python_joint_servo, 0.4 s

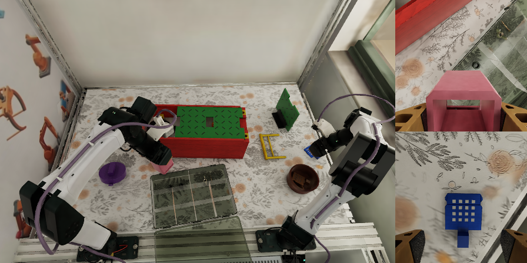R joints -39 113 84 -56 -17 -67, 333 -513 59, 25 16 -96, 49 -87 -2, 66. L joints -28 89 84 -74 15 9, 253 120 185, 4 -34 -94, -61 -75 25, 54. Camera -102 16 879, 54 -3 -84, -5 -100 1
right.servo_j([-0.676, 1.969, 1.474, -0.974, -0.289, -1.167])
right.gripper.move(0.066)
left.servo_j([-0.487, 1.550, 1.474, -1.292, 0.261, 0.154])
left.gripper.move(0.054)

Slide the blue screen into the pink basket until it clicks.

right.servo_j([-0.676, 1.977, 1.446, -0.928, -0.293, -1.161])
right.gripper.move(0.068)
left.gripper.move(0.013)
